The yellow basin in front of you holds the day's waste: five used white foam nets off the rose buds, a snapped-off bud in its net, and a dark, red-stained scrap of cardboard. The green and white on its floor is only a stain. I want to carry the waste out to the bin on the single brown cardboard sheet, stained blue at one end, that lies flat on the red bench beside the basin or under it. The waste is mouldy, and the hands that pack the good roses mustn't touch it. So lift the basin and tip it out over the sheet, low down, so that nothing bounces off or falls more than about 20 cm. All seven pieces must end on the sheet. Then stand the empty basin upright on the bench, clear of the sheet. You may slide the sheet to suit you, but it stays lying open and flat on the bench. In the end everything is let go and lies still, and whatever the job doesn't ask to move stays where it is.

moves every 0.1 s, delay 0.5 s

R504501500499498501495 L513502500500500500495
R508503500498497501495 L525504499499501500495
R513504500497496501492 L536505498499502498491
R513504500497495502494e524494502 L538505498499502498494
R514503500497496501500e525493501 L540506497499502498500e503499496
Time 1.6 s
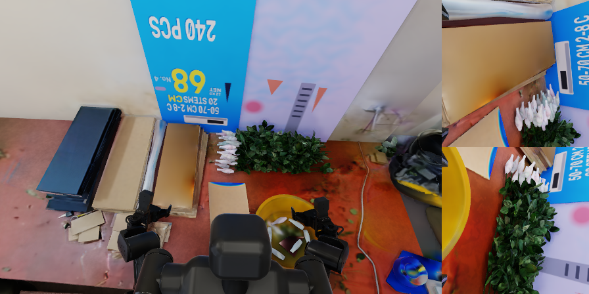C556 R596780359480556581597500524108e586777244 L439785364528560575594499465107e443778250

R511502500 L526503498e497499497
R509503500498497501495 L524503497499502500495
R510505500498496502495 L531505499498502500495
R514505500498496501500 L540505498498503498500
R509503500498497501500e516493500 L529502499499503498500
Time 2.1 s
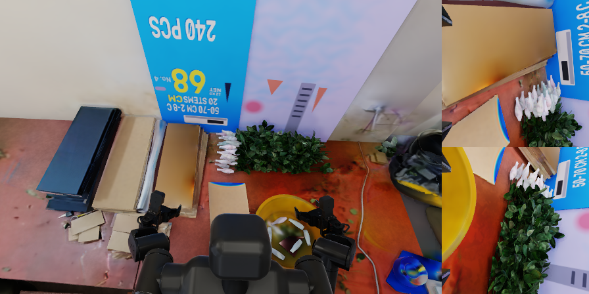C556 R601782359472558576595504531100e592776245 L455787363530560574593497464099e447778249

R510503500498497501495e517493501 L529502499499503498495
R512505499497496501495 L532504500499502499495
R514507499496496502500 L540505499499503498500
R510504500498497501500 L529504499499502499500e502502505
R510503500498497501495 L528504498498503499495e502502508
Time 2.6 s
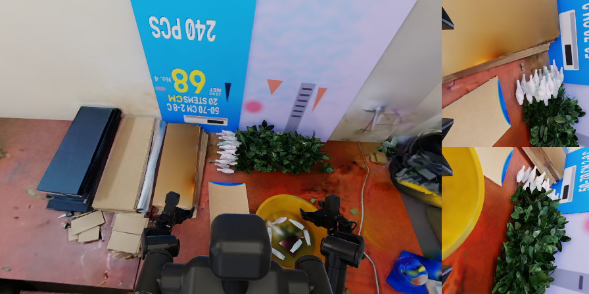C556 R605784359466560573593507537095e599773246 L469790362534562571592495461094e448779249

R510505500497496502495 L531503499498503499495
R514506500497495501500 L540504499498504497500
R510504500499497501500 L529503499499503498500
R510504500498497501495 L527504499498502499494
R510505500497496502495 L532505499498502499494
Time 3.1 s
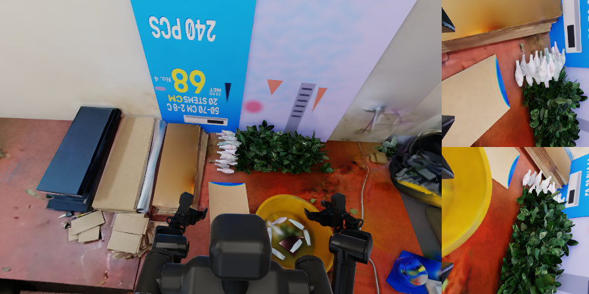C556 R610786358460563567590512542090e606770247 L483792361536563569591493458089e452780251

R513506501497495501500 L540504499498504497500e511502511
R508505500498497501500 L528503499498503498500e505502509
R508505500498497501494 L525503500498503499495
R509506500498495502494 L533504499498504498495
R513507500497495502500 L540505498497505497500
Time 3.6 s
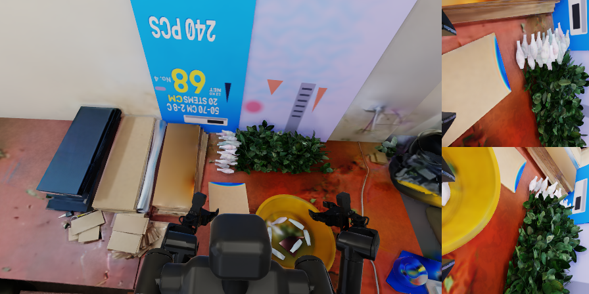C556 R615789357454564561586516548083e612767249 L499794360541564565588489455081e457781255

R509506500498497501500 L527503499498503498500
R509506501498497501495 L524503501498503499495
R509507500497496502495 L532504499497504498495
R512508500497495502500 L536505500497505497500
R508506500498496501500 L524503501498503498500
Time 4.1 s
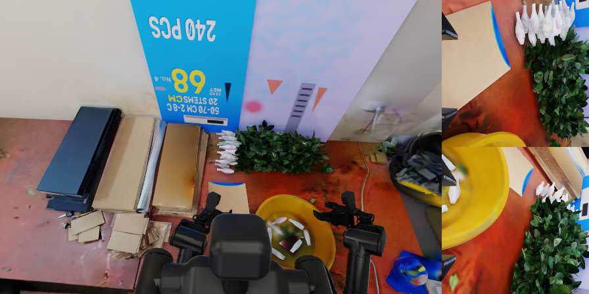C556 R621792357448566554582521554077e618764251 L516796359548565559585483449076e461782261

R509507500498497501495 L525504501497504498495
R509508500497496502495 L531504500497505498495
R511508500497496502500 L531504501497505498500
R509506501498497501500 L527503500497504498500
R507505500498498501495 L521503501498503498495
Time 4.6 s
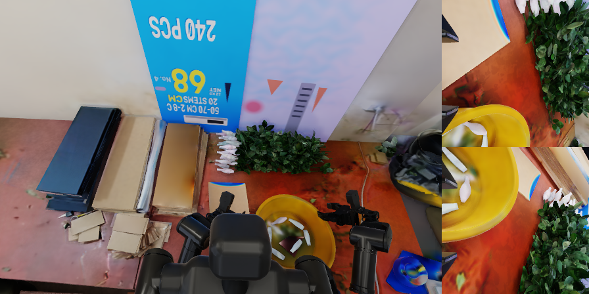C556 R626796356443566548577525558072e622761255 L531798358554566552580477445071e462782269

R505505500499498501495 L517503501498503498495
R504504501499498501500 L515502499498503499500
R503503500 L511501501499502499500
R503501500499498501500 L510500500
R502501500 L508501499499502499500e491499512
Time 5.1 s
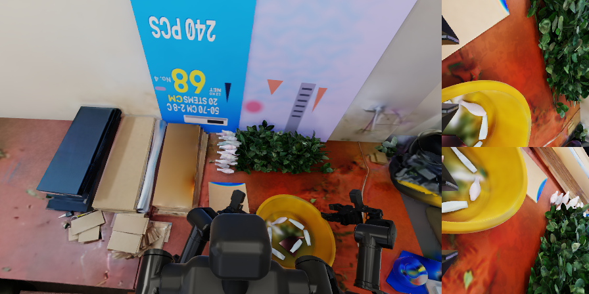C556 R630799356439567542574529561067e625758258 L543800357560567545576472441066e463782276

R502501501 L507501499e489499514
R501501501e505494500 L502503503
R501501500e506493500 L505501500499501500500
R503503498499499500500 L506501500
R501503498 L505500501e489498513
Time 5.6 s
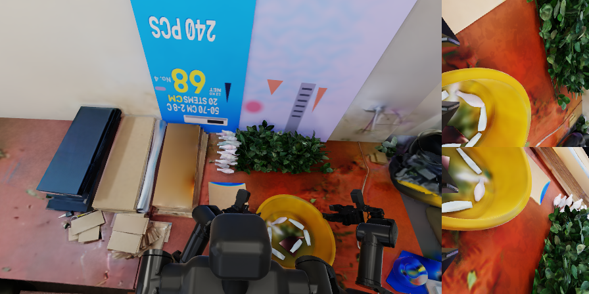C556 R631800356437567540572531562064e627757260 L549800356564566540572468439063e463782280

L502500501e487498511
L498503502
hold
hold
hold
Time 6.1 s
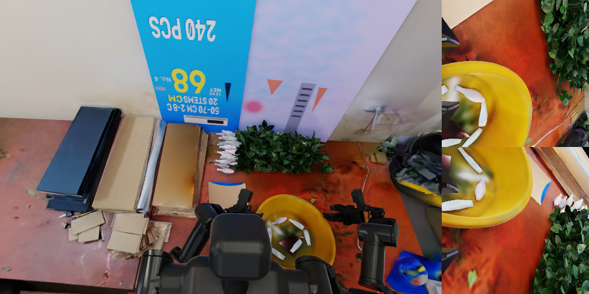C556 R632801356436566539571531563064e628756260 L551801356564566539572467439063e461781284

R493510505499499499500 L506510505499501501500
R486520510498498498500 L513519510
R489516507 L510514507
R490513506498499499500 L510512504498501502500e496495519
R491515506498500498500 L512513506497501502500e496493523
R488516506498500498500 L509516508498502503500
R490513504498500498500 L508513505
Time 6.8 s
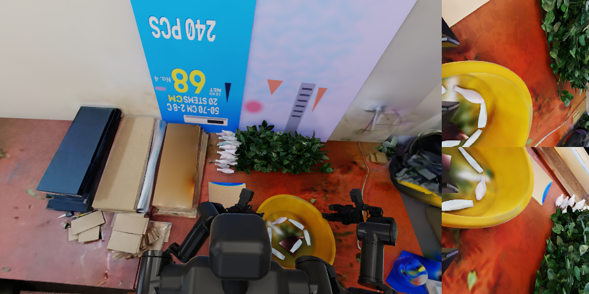C556 R630804358437568537571531563064e628756262 L553805359563567539572468438063e459780289

R495507503 L506506503
R495505503499499499471 L506505501498501501471e495494514
R495506503499499499471 L506504502498501501471e494493518
R496507502499500499479 L502507505500500502480
R497506501499500499494 L503505502499500501494
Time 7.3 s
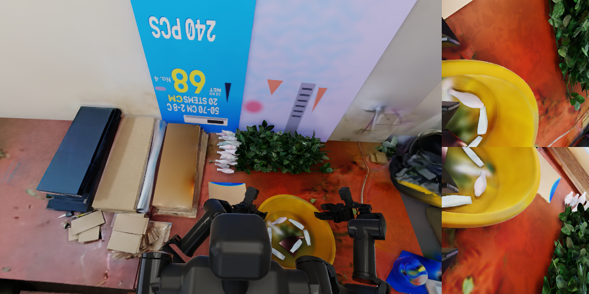C556 R624811361438571534571531563064e627758265 L558812362562570535572468438063e459778297

R497506501 L504505501e497495511
R497506502499500499500 L505503501e495493514
R497506502 L501505502500501502500
R498504501 L501504501
R499503500499500499465 L502502501499501501465
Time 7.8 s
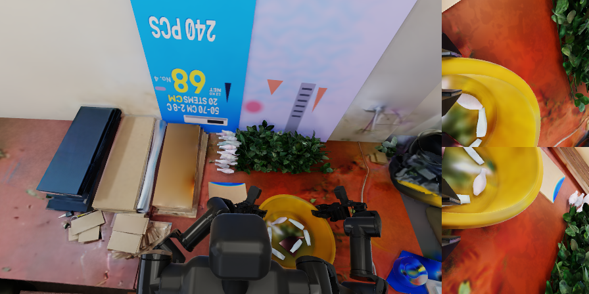C556 R622813362438572533570531564036e626758267 L560814363561572534572468439035e458776302

R500502500499500499465 L502501499499501500465e495495510
R500501500499500499476 L501500500500500500477e494495509
R501501500500501500488 L497502501500500501490
R501501499500501500488 L498502501500500501490
R501501499500501500488 L498502500500500500490
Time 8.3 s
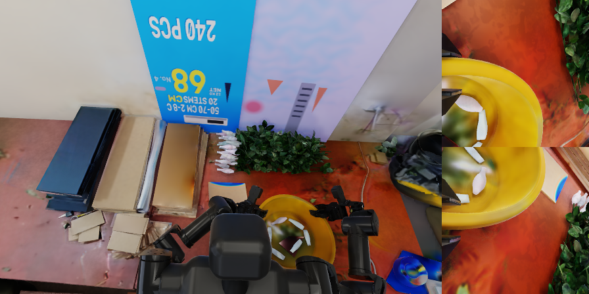C556 R621815362439573531570531564024e626759267 L562815363560573532572468438023e457774305

L498502500
L498501500
L498501500
L498502500
L498502500
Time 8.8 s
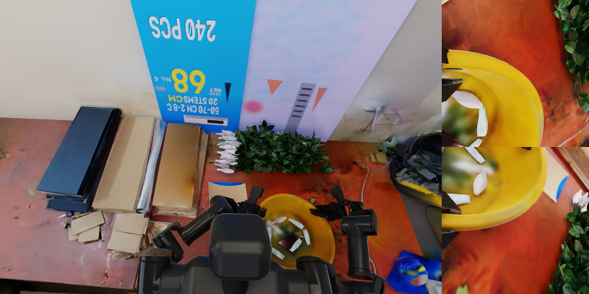C556 R621815363439573532570531564013e625759267 L562815363561573532571468438010e457773308

L498501500
L498501500
L498501500
L498502500
R500492500501500500490 L497493501501500500490
R500483501502500500490 L497484501502500500490
R495470505505500500490 L492470505506500500490
R490461508508500500490 L487462508508500500490
R480460511511500500490 L477460512510500500490e474491511
R473463513511500500490 L469463515510500500490e467489511
R469473513509500500490 L466472514509500501490
R470480513507500500490 L467479512507499501490
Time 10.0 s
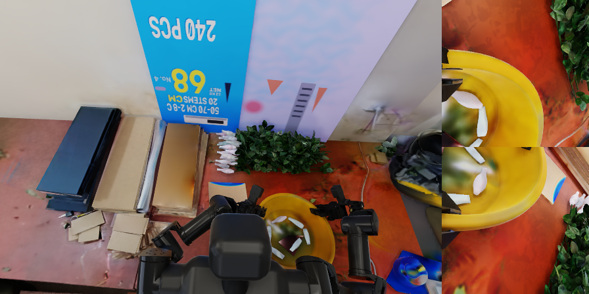C556 R619809363439572533570530565013e625759266 L561809363561572535571470437010e454772308

R472484512506500500490 L469484511506499500490
R471485513505500500490 L468485511505499500491
R469487513505499500490 L467486511505498500491
R469487514506499499490 L466486511505498500491
R469487513506499499490 L466487511505499500491
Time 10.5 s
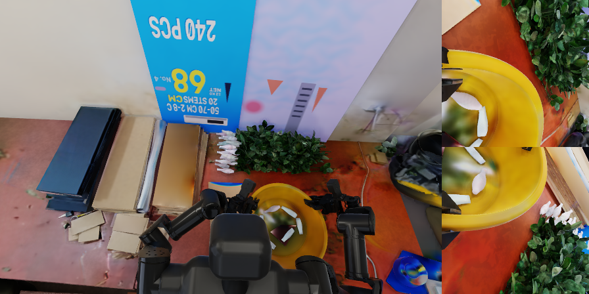C556 R606794369439566544570520569013e622762264 L547794369560566545572480433010e442769310

R468487513506500500490 L466487512506499500491
R468487514505500500490 L466486512506498500491e475493488
R480491509503500500490 L478491507503498500491e486497491
R481490509505499500490 L479489507504499500491
R475488511506499500490 L472487509506499500491
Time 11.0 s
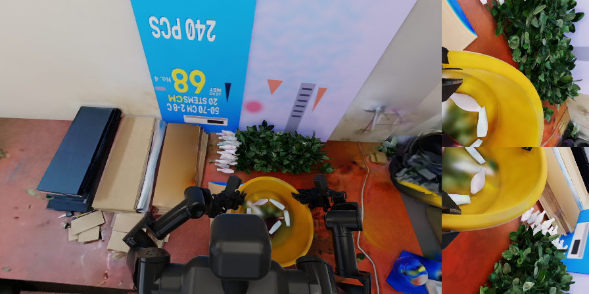C556 R590788375438562548569513571013e618766267 L531788375559562551573486433009e429766308

R468485514507499500490 L466484511507499500491
R479489510505500500490 L477489508505499500491
R480489509505500500490 L478488507505499500491
R474487511507500500490 L472487509506499500491
R468485513508500500490 L466484511508499500491
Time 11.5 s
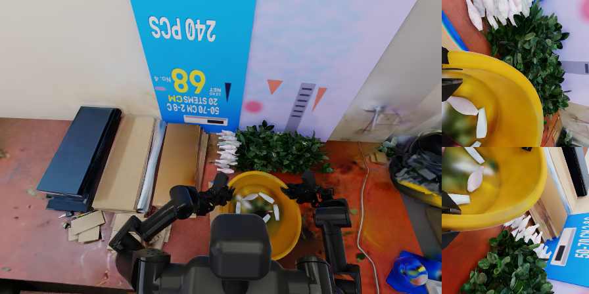C556 R576783380437557552568508573014e613769271 L518783379558558557574492433009e418761304

R479489509506500500490 L477489507505499500491e487493487
R480488509507500500490 L478487507506499501491e488494486
R476485512509500500490 L474484509509499500491
R474483512509499501490 L472483509510499500491
R481488509507500501490 L479487506507499500491
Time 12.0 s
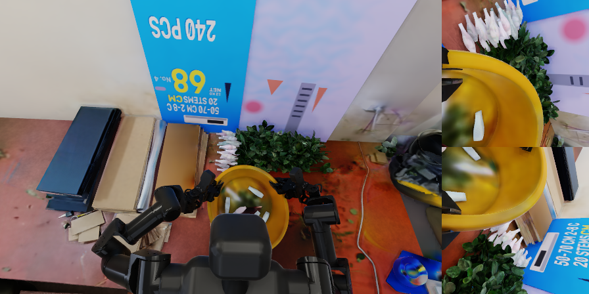C556 R562778386436551557567500574014e607772275 L504777384557551564575499433009e407755299

R484483509512500501490 L482482506511499501491
R484477510518500501490 L482476507517499502491
R490480506516500501490 L488480504516500501491
R496487502512501501490 L494486501512500501491
R500493501507501501490 L498493499506500500491
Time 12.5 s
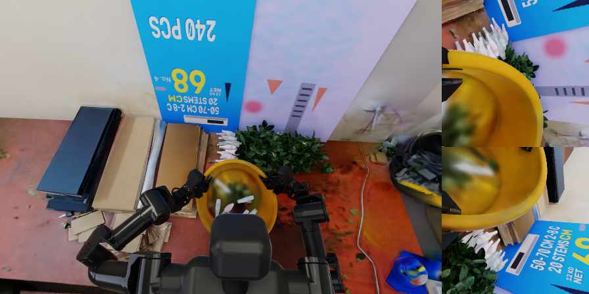C556 R551772390435543562566492575014e601775277 L493771388556543570576508435009e399749292

R502498500 L500498499
R503499501
R503498501
R503498501
R503498501
